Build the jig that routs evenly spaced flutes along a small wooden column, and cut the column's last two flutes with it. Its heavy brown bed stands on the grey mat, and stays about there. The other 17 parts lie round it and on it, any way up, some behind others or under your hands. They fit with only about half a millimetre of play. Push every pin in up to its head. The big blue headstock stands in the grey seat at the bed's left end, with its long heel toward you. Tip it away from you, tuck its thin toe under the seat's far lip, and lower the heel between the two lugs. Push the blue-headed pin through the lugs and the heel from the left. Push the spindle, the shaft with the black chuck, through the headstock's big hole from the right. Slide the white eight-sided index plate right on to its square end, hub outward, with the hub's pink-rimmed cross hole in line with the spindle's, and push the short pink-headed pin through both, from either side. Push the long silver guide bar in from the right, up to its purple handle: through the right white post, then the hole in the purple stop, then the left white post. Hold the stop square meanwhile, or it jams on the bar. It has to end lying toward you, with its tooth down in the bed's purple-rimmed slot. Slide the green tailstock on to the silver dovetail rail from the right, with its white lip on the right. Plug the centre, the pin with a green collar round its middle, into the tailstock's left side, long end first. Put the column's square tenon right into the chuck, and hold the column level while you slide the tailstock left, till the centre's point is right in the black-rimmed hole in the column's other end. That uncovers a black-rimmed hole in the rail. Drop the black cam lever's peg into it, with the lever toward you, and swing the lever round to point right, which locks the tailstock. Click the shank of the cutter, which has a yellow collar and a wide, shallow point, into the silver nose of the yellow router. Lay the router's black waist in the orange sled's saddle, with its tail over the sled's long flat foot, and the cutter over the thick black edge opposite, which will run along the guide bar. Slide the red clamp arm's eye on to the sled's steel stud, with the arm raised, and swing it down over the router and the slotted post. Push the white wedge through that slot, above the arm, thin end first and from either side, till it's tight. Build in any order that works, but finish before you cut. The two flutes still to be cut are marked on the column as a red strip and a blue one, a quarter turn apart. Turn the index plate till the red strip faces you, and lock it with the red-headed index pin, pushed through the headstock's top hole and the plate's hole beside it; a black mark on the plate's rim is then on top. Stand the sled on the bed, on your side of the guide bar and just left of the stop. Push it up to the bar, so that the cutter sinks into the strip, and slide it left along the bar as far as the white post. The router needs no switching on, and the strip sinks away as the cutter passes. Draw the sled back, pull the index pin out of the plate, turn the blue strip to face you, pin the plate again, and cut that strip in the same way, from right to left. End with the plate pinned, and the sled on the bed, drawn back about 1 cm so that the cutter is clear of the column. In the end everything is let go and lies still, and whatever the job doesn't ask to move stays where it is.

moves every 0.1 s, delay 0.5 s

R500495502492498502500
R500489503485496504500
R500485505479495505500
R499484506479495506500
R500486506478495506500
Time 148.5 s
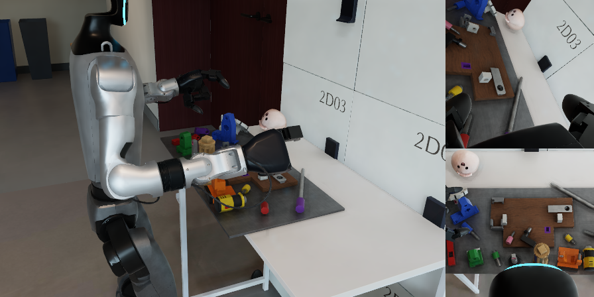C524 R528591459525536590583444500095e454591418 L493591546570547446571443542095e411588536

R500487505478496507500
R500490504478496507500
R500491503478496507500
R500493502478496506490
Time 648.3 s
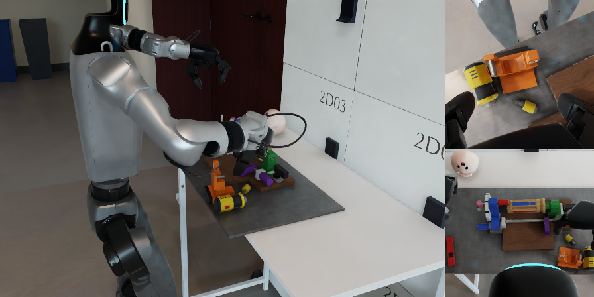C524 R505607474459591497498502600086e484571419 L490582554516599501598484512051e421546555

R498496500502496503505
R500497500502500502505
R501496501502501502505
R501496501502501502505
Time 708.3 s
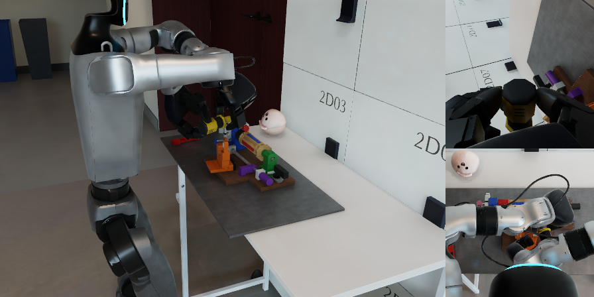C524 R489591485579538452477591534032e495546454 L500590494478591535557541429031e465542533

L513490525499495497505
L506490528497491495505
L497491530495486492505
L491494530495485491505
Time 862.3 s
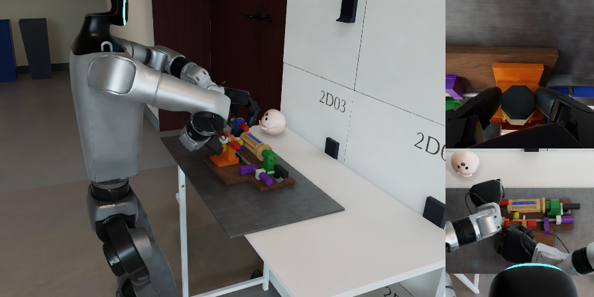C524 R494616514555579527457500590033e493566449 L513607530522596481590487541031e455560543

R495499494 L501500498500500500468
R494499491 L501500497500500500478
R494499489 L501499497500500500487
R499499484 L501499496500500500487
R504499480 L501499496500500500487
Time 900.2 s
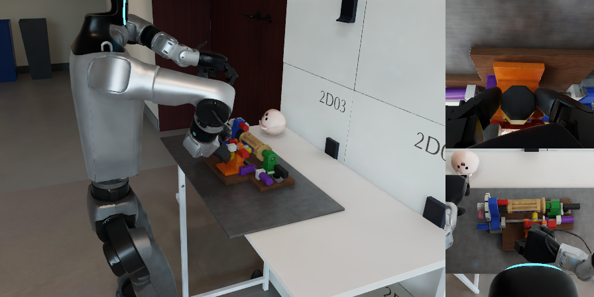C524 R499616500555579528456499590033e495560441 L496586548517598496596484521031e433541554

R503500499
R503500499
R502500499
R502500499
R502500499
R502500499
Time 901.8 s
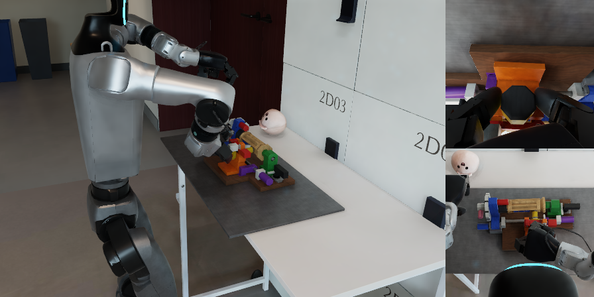C524 R500616500555579528456499590033e495560441 L496586548517598496596484521031e433541554

R495499511
R493499512
R492499512
R492498513502497500490
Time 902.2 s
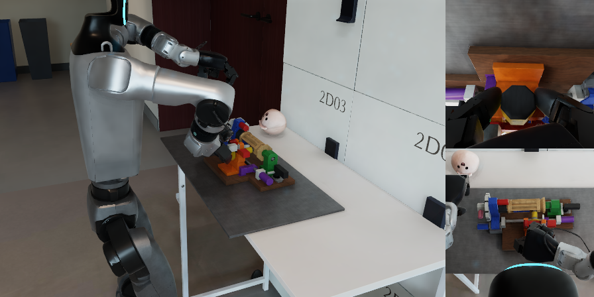C524 R500616501555579526458500591033e495560442 L496586548517598496596484521031e433541554

R490498513502497500490
R490498513502497500490
R491498513502497501490
R490498513502497501490
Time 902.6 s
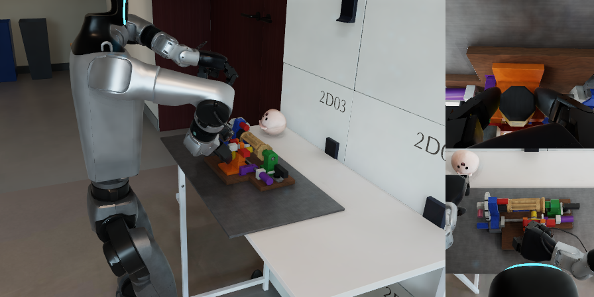C524 R500617502556579523460502592033e495561444 L496586548517598496596484521031e433541554

R490498512502497501490
R490498513502497501490
R490498514502496501490
R490498513502496501490
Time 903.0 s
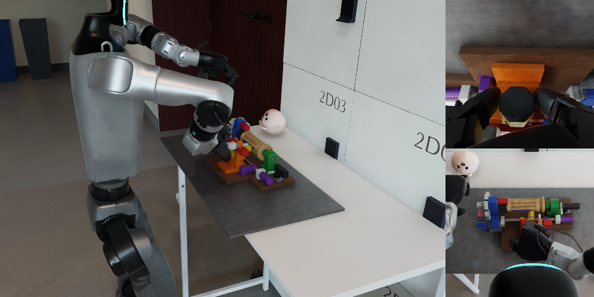C524 R499617504557579523460502592033e495561446 L496586548517598496596484521031e433541554

R490498512502496501490
R490498512502497501490
R490498512502497500490
R489498513502497500490
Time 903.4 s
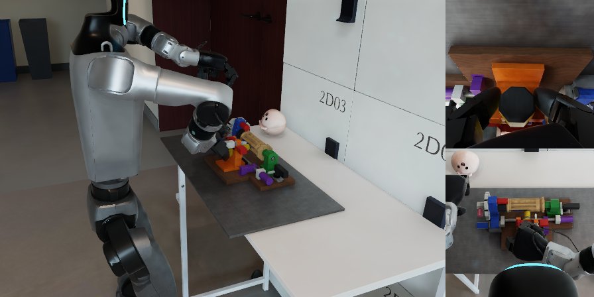C524 R498617507557579523461502592033e495562448 L496586548517598496596484521031e433541554

R489498513502496501490
R489498512502496501490
R489498512502496501490
R489498512502497501490
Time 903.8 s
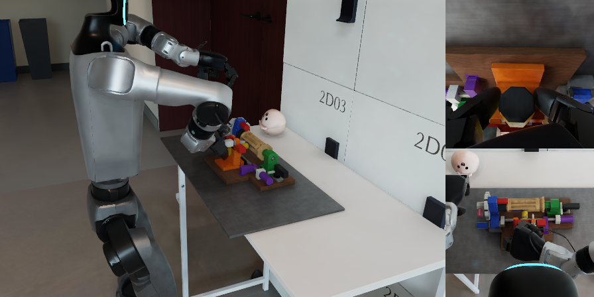C524 R498617509557579523461502592033e494563449 L496586548517598496596484521031e433541554

R489498512502497501490
R489498512502497501490
R490499510502496501490
R491498507502496501490
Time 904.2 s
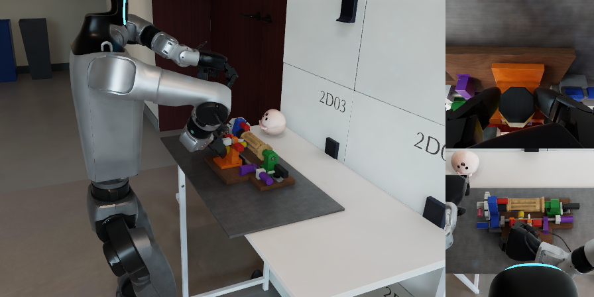C524 R497617511557579523460501592033e494563451 L496586548517598496596484521031e433541554

R492498505501496501490
R492499505501497501490
R492499505501497501490
R492498505502497501490
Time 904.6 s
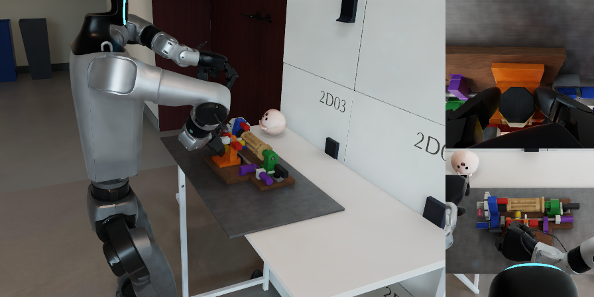C524 R496617513557579523461501592033e493564453 L496586548517598496596484521031e433541554

R492498505502497501490
R494499503501497501490
R496499502
R498499501
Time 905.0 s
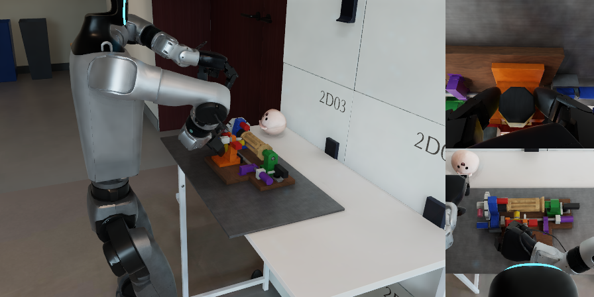C524 R495617514557579523460502592033e493564454 L496586548517598496596484521031e433541554

hold
hold
hold
hold
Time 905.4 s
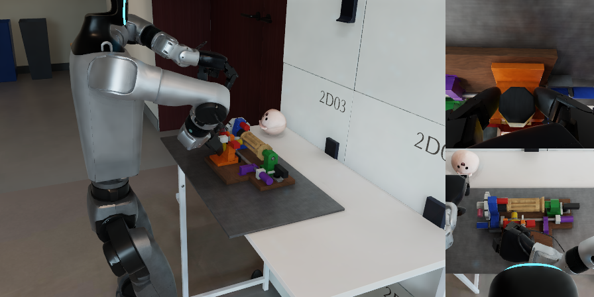C524 R494617515556579525458500591033e493564454 L496586548517598496596484521031e433541554

hold
R499500498
R498499496
R497499495
R497501493
R499501495
R501501496
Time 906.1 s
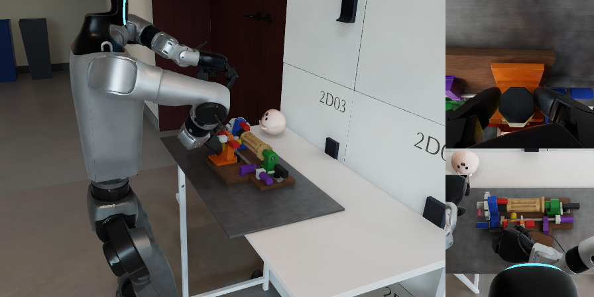C524 R493617515555579526457500591033e493564454 L496586548517598496596484521031e433541554

R501502498
R501502498
R501502498
R501502498
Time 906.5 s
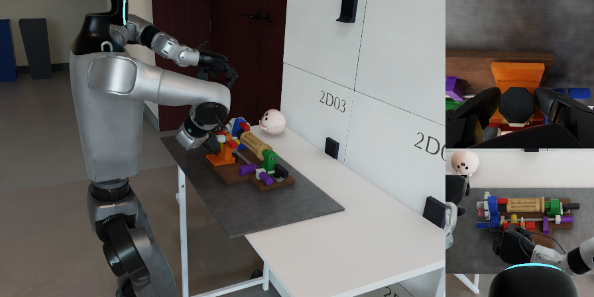C524 R492616514555579527457500590033e493564453 L496586548517598496596484521031e433541554

R500501499
R500501499
hold
hold
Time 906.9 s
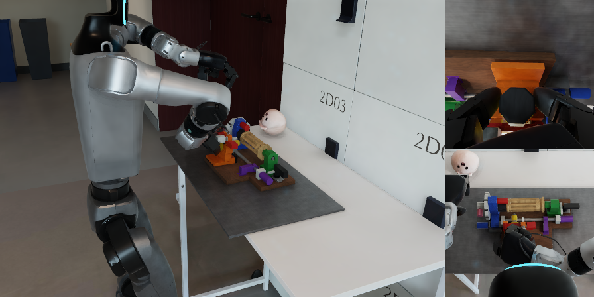C524 R492616513555579527457500590033e493564453 L496586548517598496596484521031e433541554

hold
R499503499
R498504498
R498504498500500500536
